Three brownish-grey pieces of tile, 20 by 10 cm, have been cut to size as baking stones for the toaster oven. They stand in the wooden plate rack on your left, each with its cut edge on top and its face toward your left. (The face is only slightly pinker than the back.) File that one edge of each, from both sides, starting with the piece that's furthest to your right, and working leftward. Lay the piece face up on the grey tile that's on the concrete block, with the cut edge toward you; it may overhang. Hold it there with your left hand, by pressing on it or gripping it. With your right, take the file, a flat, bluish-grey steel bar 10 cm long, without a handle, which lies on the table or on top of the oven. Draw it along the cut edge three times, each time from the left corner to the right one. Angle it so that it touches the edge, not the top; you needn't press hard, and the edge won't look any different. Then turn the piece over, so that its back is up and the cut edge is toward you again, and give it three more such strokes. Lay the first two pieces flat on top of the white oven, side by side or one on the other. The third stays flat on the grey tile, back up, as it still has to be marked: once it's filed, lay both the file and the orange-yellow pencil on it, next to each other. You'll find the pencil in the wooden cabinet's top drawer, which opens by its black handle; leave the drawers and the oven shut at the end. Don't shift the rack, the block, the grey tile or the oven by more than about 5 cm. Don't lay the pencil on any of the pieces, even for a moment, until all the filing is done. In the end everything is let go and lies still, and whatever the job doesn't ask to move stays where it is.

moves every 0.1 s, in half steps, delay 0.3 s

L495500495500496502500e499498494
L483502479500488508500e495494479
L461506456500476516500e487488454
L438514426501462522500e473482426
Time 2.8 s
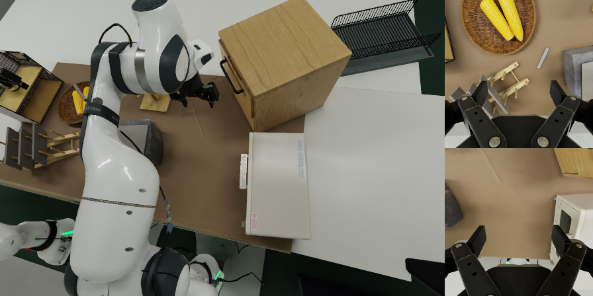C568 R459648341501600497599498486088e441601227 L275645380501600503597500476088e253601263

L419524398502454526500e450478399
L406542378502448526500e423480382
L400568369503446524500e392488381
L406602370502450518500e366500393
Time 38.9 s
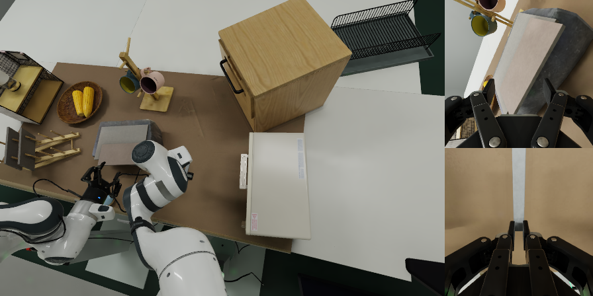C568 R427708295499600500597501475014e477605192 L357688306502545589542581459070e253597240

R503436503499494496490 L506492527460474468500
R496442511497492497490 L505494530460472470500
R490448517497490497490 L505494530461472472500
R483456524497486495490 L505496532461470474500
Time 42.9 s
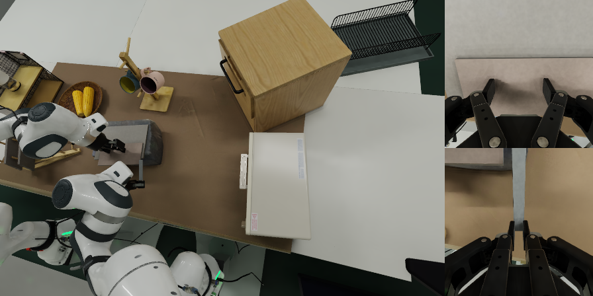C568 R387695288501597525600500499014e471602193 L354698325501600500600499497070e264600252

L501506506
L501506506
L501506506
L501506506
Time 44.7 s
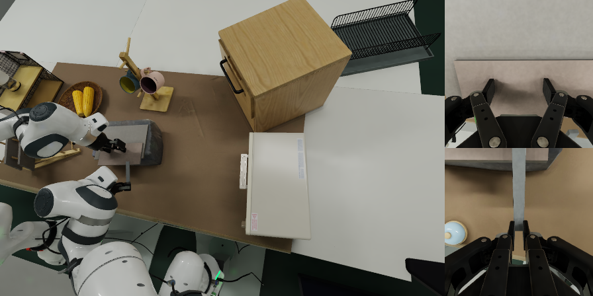C568 R371696288499596529600501499014e461598198 L354698325501600500600499498071e265600252

R419504506508502498490 L501506504
R418510511514502497490 L501506504
R415512516518502498490 L501506504
R406516518524502498490 L501506504
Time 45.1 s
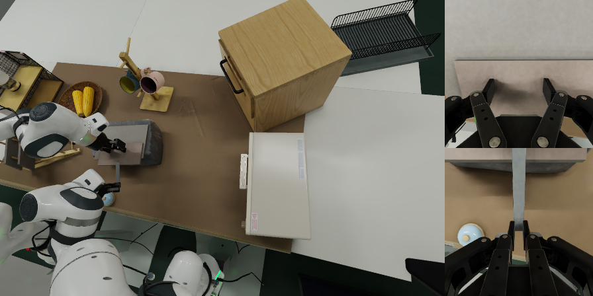C568 R359697288500595533600501498014e451596201 L354698325501600500600499498071e265600252

R419514515520502497490 L501506504
R418520519522502497490 L501506504
R416522526524502498490 L501506504
R420520527522502499490 L501506504
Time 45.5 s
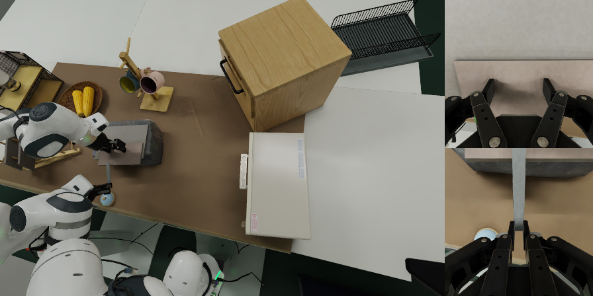C568 R346701288500591542600500499014e439595203 L354698325501600500600499498071e265600252

R434518526516502498490 L501506504
R448514524510504500490 L501506504
R467506524506502501490 L501506504
R480500521 L501506504
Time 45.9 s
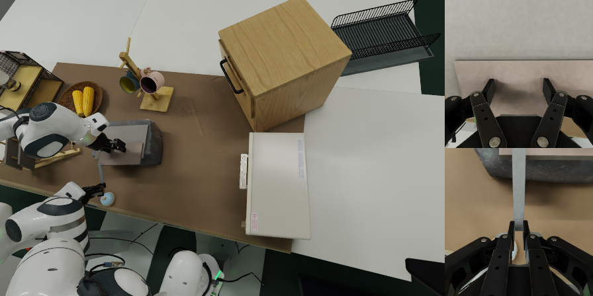C568 R337705290501586550600500499014e429596205 L354698325501600500600499498071e265600252

R504496518500502500490 L501506504
R524496517498502500490 L501506504
R547494516494502501490 L501506504
R569494513490500500490 L501506504
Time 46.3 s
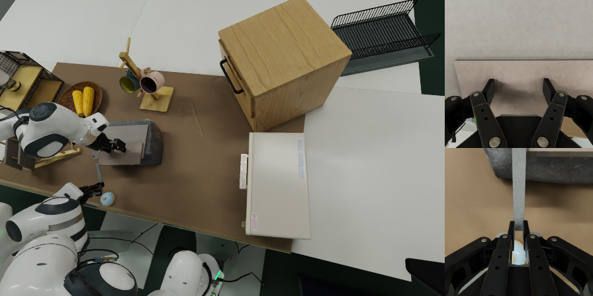C568 R333708291502585552600499498014e423597207 L354698325501600500600499498071e265600252

R585492505486500501490 L501506504
R596488498484500502490 L501506504
R599488491482500502490 L501506504
R597488486482498502490 L501506504
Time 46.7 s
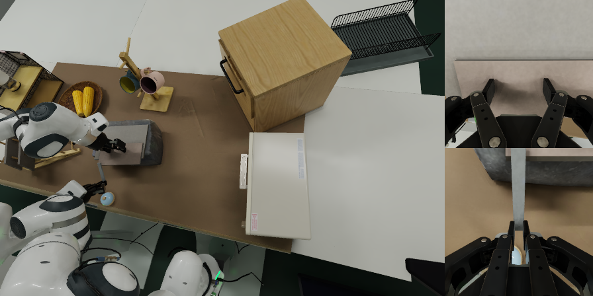C568 R337708293502586551600499497014e425596207 L354698326501600500600499498071e265600252

R595488484482498502490 L501506504
R592488483482498504490 L501506504
R590488481482498504490 L501506504
R590488481480498503490 L501506504
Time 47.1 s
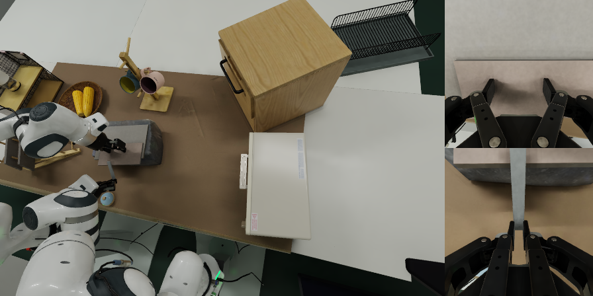C568 R349708294503589546600499496014e433595206 L354698326501600500600499498071e265600252

R590490481480496503490 L501506504
R592490481480496503490 L501506504
R594490478482498500490 L501506504
R593490476482498500490 L501506504
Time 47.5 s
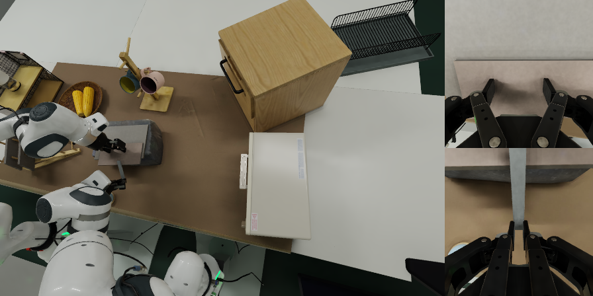C568 R360707294502592540600500496014e443595204 L354698326501600500600499498071e265600252

R593490476480498501490 L501506504
R591492477480498501490 L501506504
R585492476482498502490 L501506504
R577494476484498502490 L501506504
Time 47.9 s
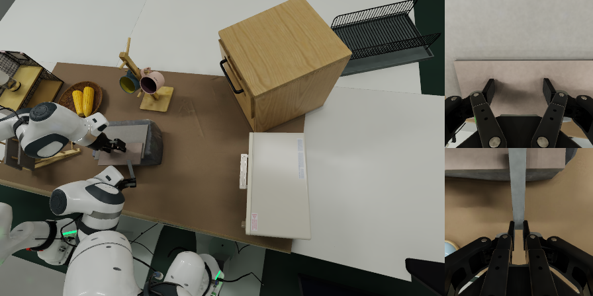C568 R372707294502594534600500496014e452596201 L354698326501600500600499498071e265600252

R564494475484496502490 L501506504
R544494477486496501490 L501506504
R531474466490496502490 L501506504
R525456455492496502490 L501506504
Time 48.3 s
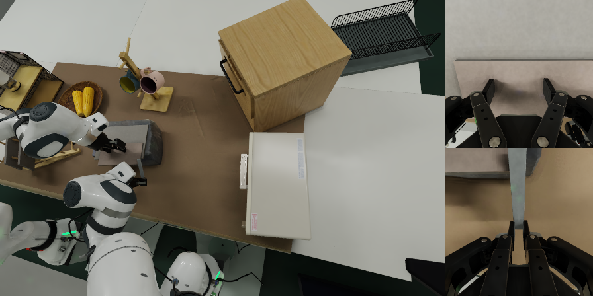C568 R383706294502596529600499496014e459598198 L354698326501600500600499498071e265600252

R519460459492496502490 L501506504
R514468464492496502490 L501506504
R512482473492498502490 L501506504
R511492477494498499490 L501506504
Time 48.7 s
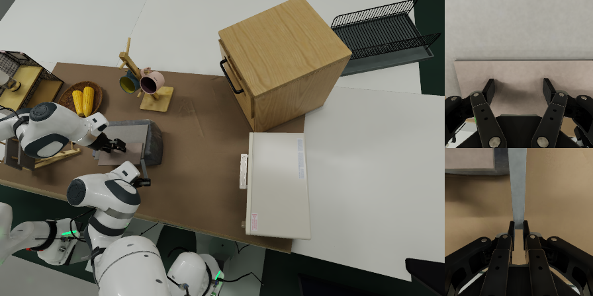C568 R387704292502596527600499496014e464599196 L354698326501600500600499498071e265600252

R510496479494498499490 L501506504
R510498481494498499490 L501506504
R509496486494498499490 L501506504
R506496490 L501506504
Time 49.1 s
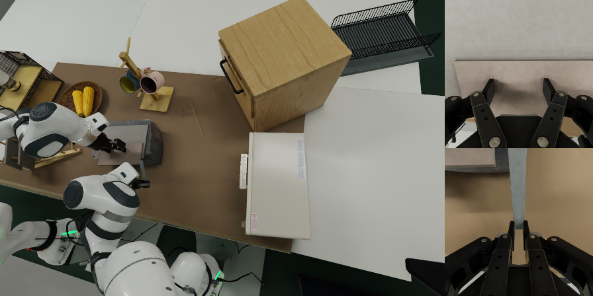C568 R388701290501597526600500496014e468601194 L354698326501600500600499498071e265600252

R503496495 L501506504
L501506504
L501506504
L501506504
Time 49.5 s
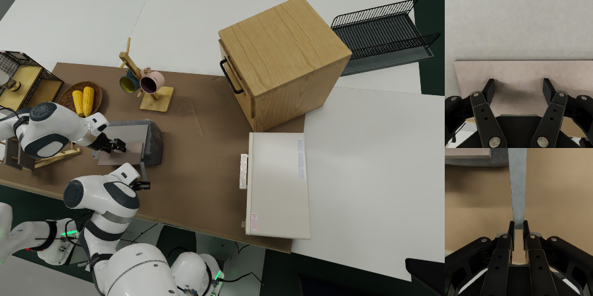C568 R389701288501597523600500497014e469601193 L354698326501600500600499498071e265600252

L501506504
R470506503 L501506504
R440508506 L501506504
R414512508 L501506504
R417510515 L501506504
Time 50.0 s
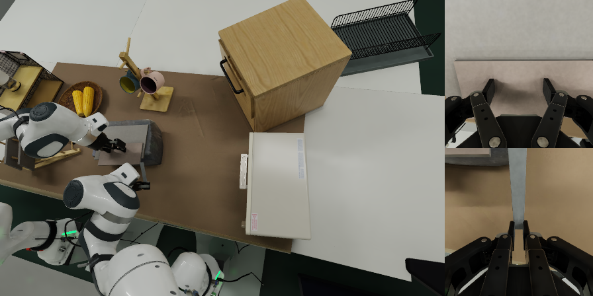C568 R389701288501597523600500497014e469601193 L354698326501600500600499498071e265600252

R409508523 L501506504
R399506525 L501506504
R387504526506504501490 L501506504
R405504526506504501490 L501506504
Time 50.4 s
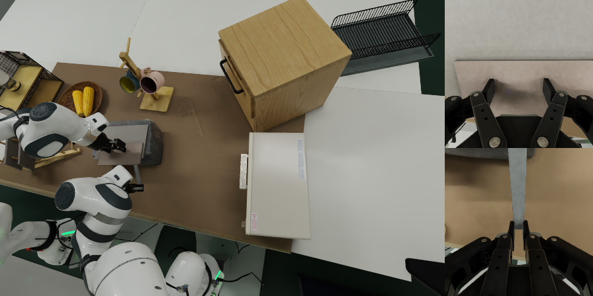C568 R381702286500598522600500499014e465600195 L354698326501600500600499498071e265600252

R403508527510504500490 L501506504
R400512527515506501490 L501506504
R389512528516506500490 L501506504
R407512524515504501490 L501506504
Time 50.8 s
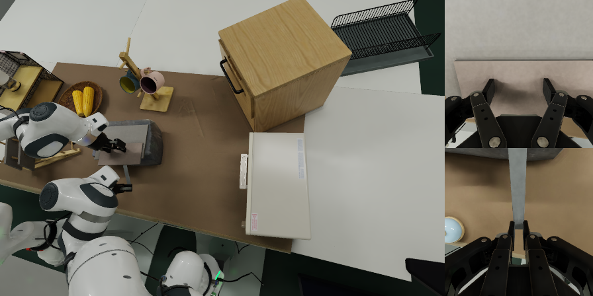C568 R369702286500597523600500500014e455597200 L354698326501600500600499498071e265600252

R406516528520504499490 L501506504
R401520533525504500490 L501506504
R394524537531504501490 L501506504
R407522534527504500490 L501506504
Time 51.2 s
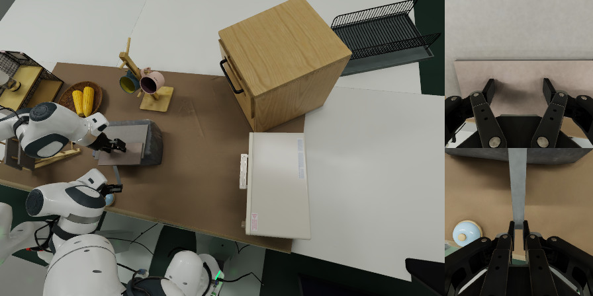C568 R358703287501596528600500500014e445595203 L354698326501600500600499498071e265600252

R404526537527502500490 L501506504
R399528544529502501490 L501506504
R402526545529502501490 L501506504
R417524540521502503490 L501506504
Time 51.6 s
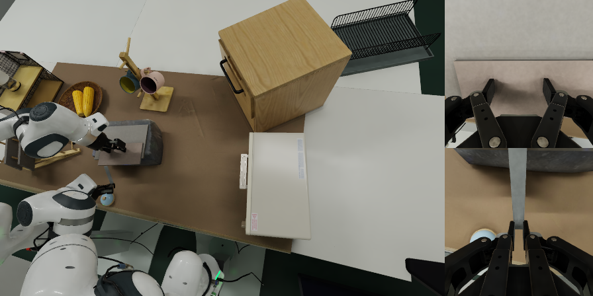C568 R347706289502593538600499499014e435595205 L354698326501600500600499498071e265600252

R430522537513502503490 L501506504
R450514534509500504490 L501506504
R464508531507500504490 L501506504
R489506525505500505490 L501506504
